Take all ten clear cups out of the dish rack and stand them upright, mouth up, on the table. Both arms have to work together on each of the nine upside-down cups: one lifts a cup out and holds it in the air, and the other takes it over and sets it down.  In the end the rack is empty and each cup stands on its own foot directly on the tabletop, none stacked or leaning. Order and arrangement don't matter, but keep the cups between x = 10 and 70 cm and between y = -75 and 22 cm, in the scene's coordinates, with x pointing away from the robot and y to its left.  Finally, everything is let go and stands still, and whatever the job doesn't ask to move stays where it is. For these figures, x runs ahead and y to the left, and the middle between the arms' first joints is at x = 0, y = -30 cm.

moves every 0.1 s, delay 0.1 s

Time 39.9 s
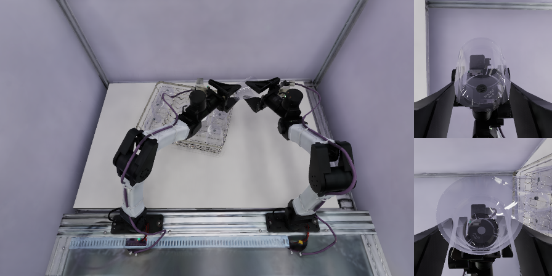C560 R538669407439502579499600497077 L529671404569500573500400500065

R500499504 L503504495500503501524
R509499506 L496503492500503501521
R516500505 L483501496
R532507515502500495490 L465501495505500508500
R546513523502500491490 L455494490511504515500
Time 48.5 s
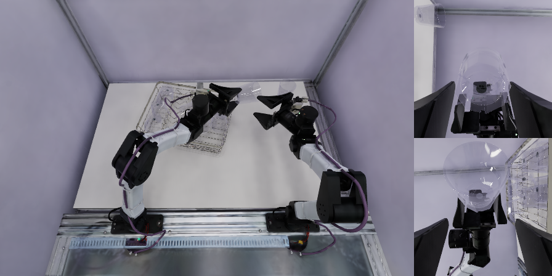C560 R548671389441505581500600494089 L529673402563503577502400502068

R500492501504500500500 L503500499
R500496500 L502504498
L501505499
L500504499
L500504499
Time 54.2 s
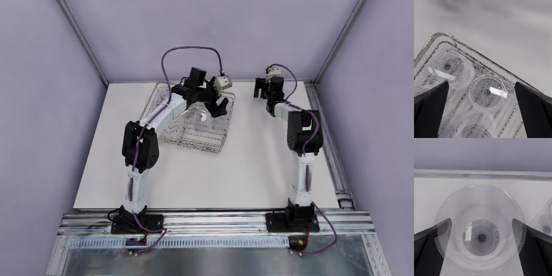C560 R571718453497532595600499503080 L516695408580553529532504405085

R501503498 L492531495496502508500
R501505496 L494524496496501506500
R501507495 L495523496496501505500
R501508494 L495522496495501505500
R500508494 L496522495495501505500
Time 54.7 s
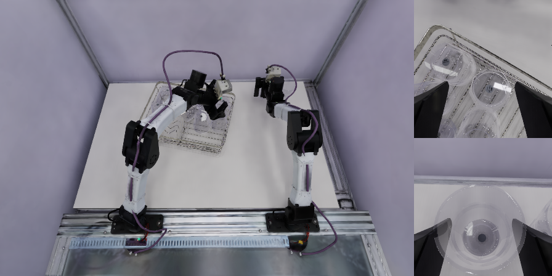C560 R571717454498528596600498503080 L515699408578556529530507405085

R500507495 L496520496495501504500
R499502498 L496516496495500503500
R499498500 L497509496497500502500
R499497500 L498502498
R498498500 L499499499
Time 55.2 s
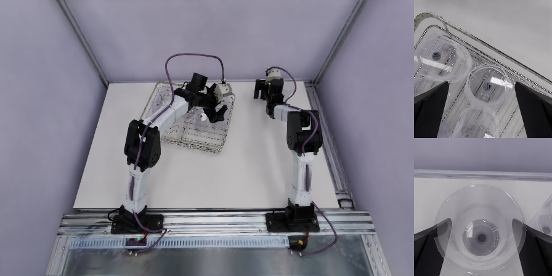C560 R571720453498530595600498503080 L515704407576560526529504404085

R498498500 L499498499
R498498500 L499498500
R499498500 L500498500
R500498500 L500497500
R500498500 L500497500
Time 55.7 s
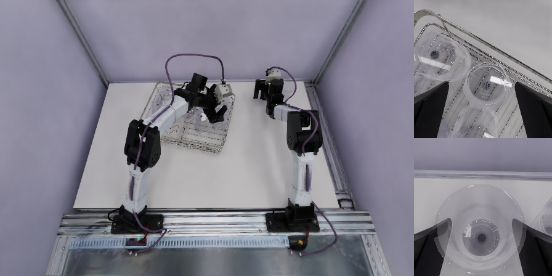C560 R570720453497530595600500504080 L514705406576560525529504404085

R500498500 L500497500
R500498500 L500497501
R500498500 L500496501
R501498500 L500495501
R501498500 L500495501
R500501500 L501504500500500500500
R500505500 L501512498498500501500
R500507500 L502520497497500501500
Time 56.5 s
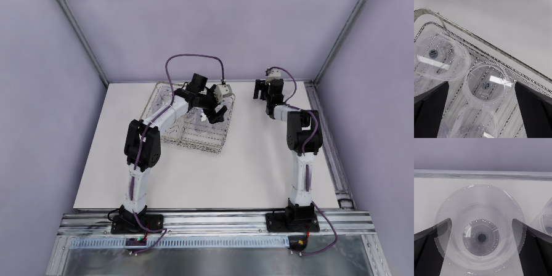C560 R570720453497530595600500504080 L514705406576561525529503404085

R500510500 L502526497496500502500
R500511500 L503528499496500502500
R500513500 L504528500497500502500
R501514500499500499514 L504526501497500501500
R501514500498500499510 L504523500
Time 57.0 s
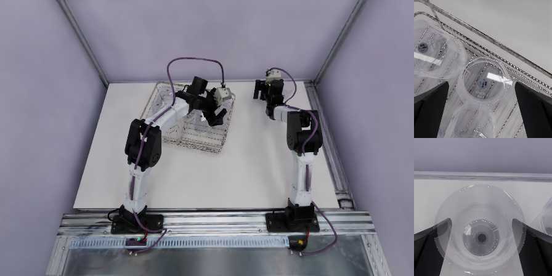C560 R570719453496528596600500504080 L514710405574563523529501404085

R501515500498500499509 L504518501498500501467
R500517499497500499500 L505514501499501500467
R500513494496500499500 L505513501499501500476
R501508490495500499500 L505513501499500500483
R502496482495500499500 L503500502499500500483
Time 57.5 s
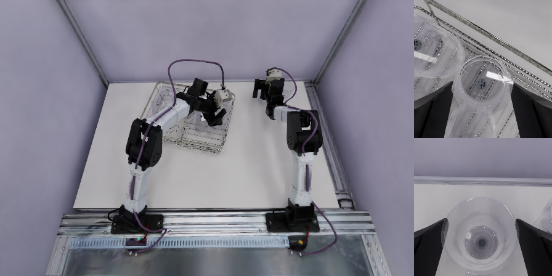C560 R570718453496525597600500504089 L513713405574563522529500404071

R502478476496500499500 L502488502498500500483
R499452465498500502500 L499466503
R497429458500500504500 L496444504
R492425449500499516500 L493428504497497495490
R488437443497498528500 L491424501494493489490
